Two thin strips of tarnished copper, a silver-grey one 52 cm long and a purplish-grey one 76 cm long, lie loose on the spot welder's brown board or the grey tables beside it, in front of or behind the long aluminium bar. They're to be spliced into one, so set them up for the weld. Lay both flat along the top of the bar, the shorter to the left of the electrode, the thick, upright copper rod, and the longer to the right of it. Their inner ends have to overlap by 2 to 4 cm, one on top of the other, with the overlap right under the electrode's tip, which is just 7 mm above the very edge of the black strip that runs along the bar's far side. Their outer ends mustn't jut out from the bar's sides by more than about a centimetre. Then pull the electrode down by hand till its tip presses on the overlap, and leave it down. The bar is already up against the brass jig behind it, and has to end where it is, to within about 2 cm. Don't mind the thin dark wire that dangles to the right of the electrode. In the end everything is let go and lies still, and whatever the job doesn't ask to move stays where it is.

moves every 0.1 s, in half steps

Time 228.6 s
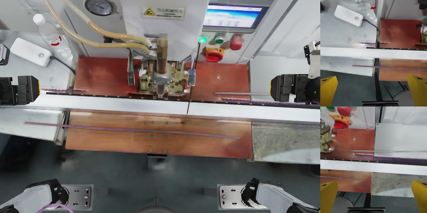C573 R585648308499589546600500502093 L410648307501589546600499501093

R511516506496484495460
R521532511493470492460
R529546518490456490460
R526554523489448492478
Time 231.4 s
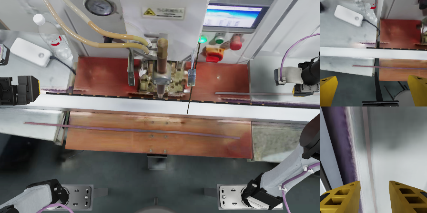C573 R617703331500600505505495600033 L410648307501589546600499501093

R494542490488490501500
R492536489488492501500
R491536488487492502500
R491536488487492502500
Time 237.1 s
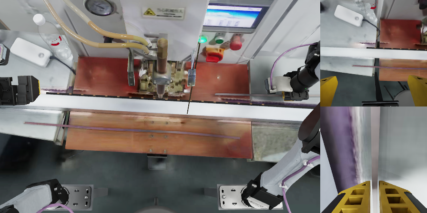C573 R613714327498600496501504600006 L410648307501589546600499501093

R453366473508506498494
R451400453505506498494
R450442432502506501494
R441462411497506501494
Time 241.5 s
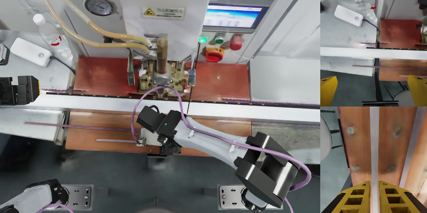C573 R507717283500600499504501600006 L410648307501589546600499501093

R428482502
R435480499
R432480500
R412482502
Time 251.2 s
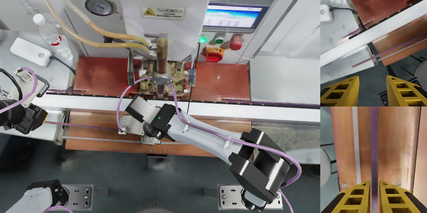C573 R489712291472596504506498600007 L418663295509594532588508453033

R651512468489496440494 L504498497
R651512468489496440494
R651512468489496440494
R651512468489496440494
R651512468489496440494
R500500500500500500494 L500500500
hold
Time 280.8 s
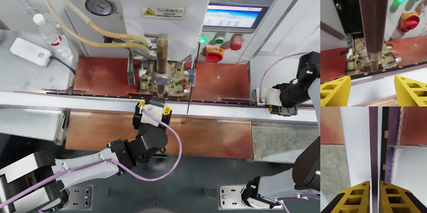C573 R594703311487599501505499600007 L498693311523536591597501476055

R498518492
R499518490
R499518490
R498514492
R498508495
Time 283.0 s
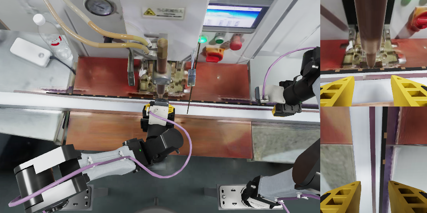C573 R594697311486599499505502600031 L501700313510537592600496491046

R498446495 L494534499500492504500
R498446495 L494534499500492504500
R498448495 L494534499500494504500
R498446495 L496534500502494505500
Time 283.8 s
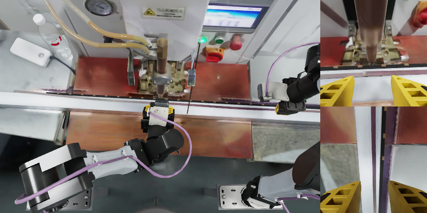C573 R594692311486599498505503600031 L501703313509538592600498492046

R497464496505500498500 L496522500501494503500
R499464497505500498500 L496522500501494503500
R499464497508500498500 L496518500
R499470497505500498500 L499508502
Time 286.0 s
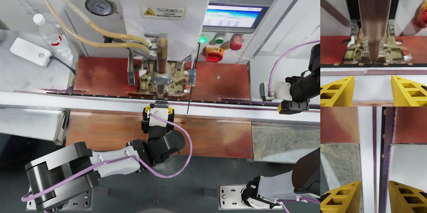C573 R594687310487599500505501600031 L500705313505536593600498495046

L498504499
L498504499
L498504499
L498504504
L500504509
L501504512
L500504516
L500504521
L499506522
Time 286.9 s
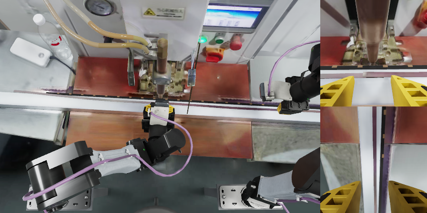C573 R594687310487599500505501600031 L501705314506537593600498495046

L499506522
L498506524
L497506523
L496506525
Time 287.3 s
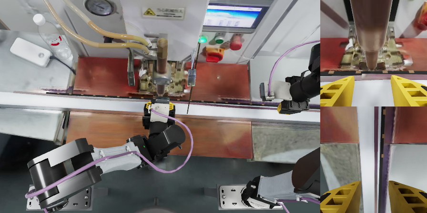C573 R594687310487599500505501600031 L501704317506536593600497495046

L497506519
L497506514
L494508511
L495508509
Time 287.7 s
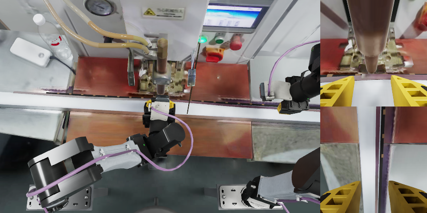C573 R594687310487599500505501600031 L501704318506536593600497495046

L495508509
L495508509
L495508509
L495508509
L495508513
L495508518
L495508518
L494508515
L494508511
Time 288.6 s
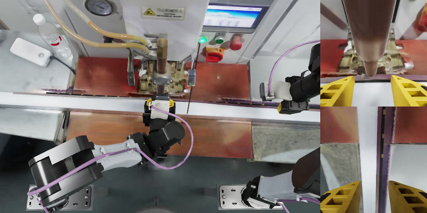C573 R594687310487599500505501600031 L502704319506536593600497495046

L494508511
L493508508
L493508508
L493508508
L493508508
L494508499
L493508492
L492494489503502504500
L491482486507504504500
L489472494511506506500
L492462498515508506500
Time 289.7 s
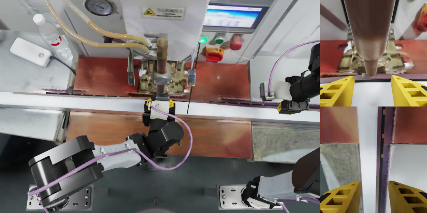C573 R594687310487599500505501600031 L501704319507535593600498493046

L493454508518510505500
L496446520520510502500
L498438529522508498500
L499432536525508495500
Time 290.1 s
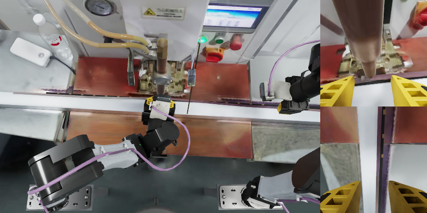C573 R594687310487599500505501600031 L502704320512533594599503486046

L497434530523504492500
L500440521521500491500
L500446513516498491500
L497450510515498490500
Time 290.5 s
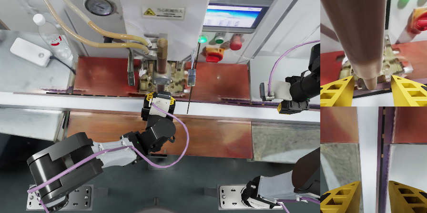C573 R594687310487599500505501600031 L502702322515530594598504483046

L497454510515496490500
L495454509515496490500
L495456509512494491500
L493462508509494491500
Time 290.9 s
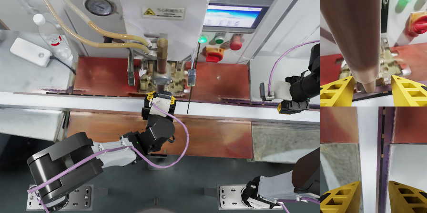C573 R594687310487599500505501600031 L502700322516527595598504482046

L492466507508494493500
L493470505507494492500
L494476503506496494500
L497486501
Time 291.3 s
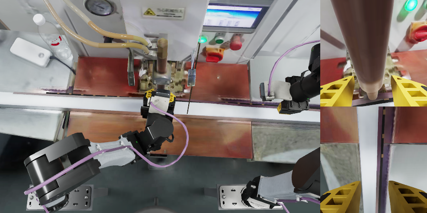C573 R594687310487599500505501600031 L502696323515523596599501485046

hold
L498504499
L498504499
L501504498
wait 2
L500502500499500502493
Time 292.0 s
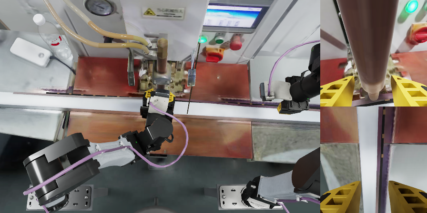C573 R594687310487599500505501600031 L501696323514523596599501485044

L501502498499500502493
L500502500500500500486
L500502500499500502486
L501502498499500502486
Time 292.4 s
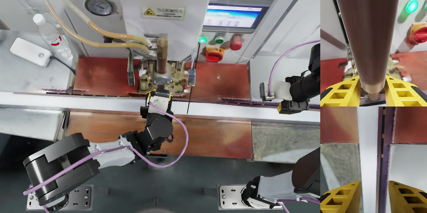C573 R594687310487599500505501600031 L501696323514523596599501485026

L500502500500500500486
L500502500500500500486
L500502500499500502493
L500502500499500502493
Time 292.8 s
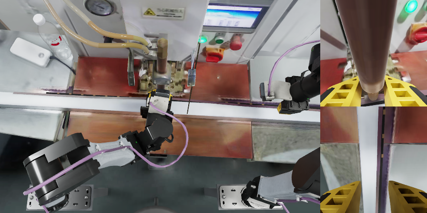C573 R594687310487599500505501600031 L502696323514523596599501485025

L500502500499500502493
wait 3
L500510500
L499516497
L499522497
L499528497
L500530496
L498536495
L498542495
L498544495
L498544495
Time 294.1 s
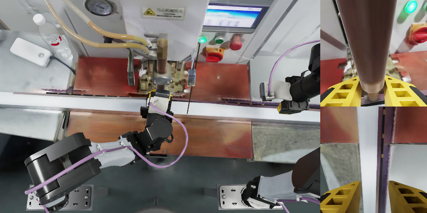C573 R594687310487599500505501600031 L502696323515522596599501485025

L498542495
L496540495
L496540495
L496538495
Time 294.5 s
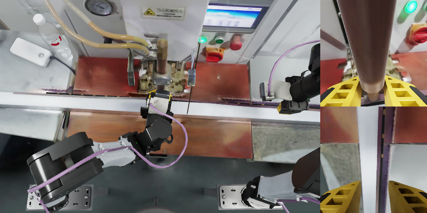C573 R594687310487599500505501600031 L502696323514521597599501485025

L498538495
L496538495495500502490
L496538495494500503490
L496538495494500503490
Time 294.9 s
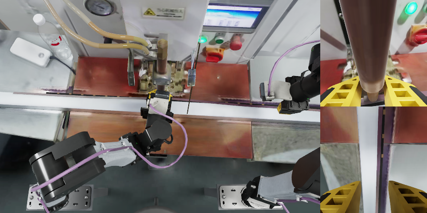C573 R594687310487599500505501600031 L502696323514519597599500486025

L498538495492502502490
L497538494491502504490
L497538494491502504536
L498538492491502504536
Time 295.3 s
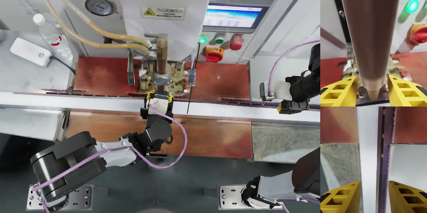C573 R594687310487599500505501600031 L501699323513521597599501486048

L499530493493502505523
L506500497
L506476481498504499500
L502464462494506499500
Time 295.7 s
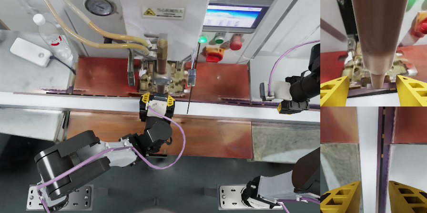C573 R594687310487599500505501600031 L500703321513525596599502486060

L498454444490508501500
L496440436491508500500
L495434438493506496500
L489440440492504498500
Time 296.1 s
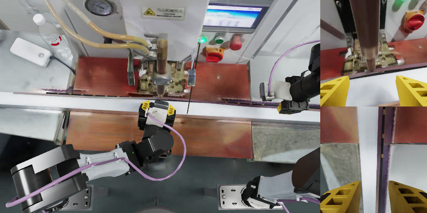C573 R594687310487599500505501600031 L501697312518531593598502480060

L486458458494502499500
L485470478
L485480494
L489480499
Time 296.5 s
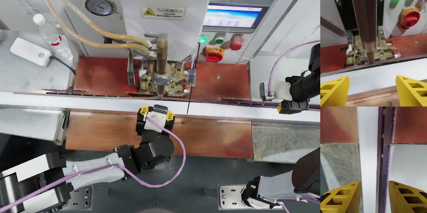C573 R594687310487599500505501600031 L499696308519535592598503479060

L494472499505496496500
L496470500506496494500
L497470501506496494500
L499474502506498494500
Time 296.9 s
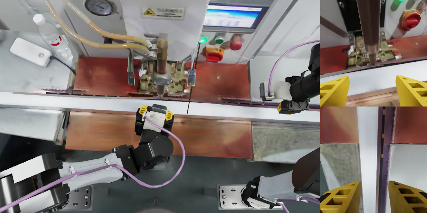C573 R594687310487599500505500600031 L499694308518534592598502480060

L500484500
L502492501
L503496499
hold
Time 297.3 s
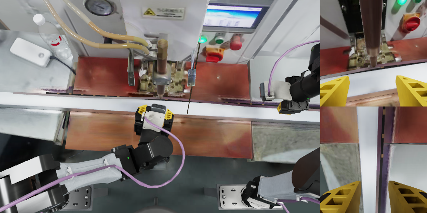C573 R594687310487599500505500600031 L499693308518533593598501481060

hold
hold
hold
hold
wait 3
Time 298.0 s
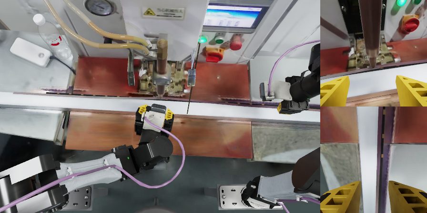C573 R594687310487599500505500600031 L499693308518532593598501481060

hold
hold
hold
hold
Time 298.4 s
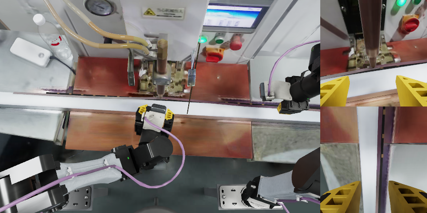C573 R594687310487599500505500600031 L499693308518532593598501481060

hold
hold
hold
hold
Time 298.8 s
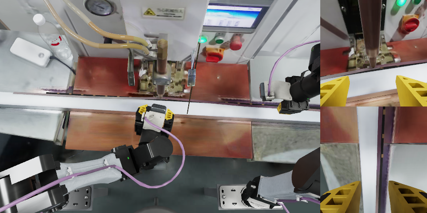C573 R594687310487599500505500600031 L499693308518532593598501481060

done
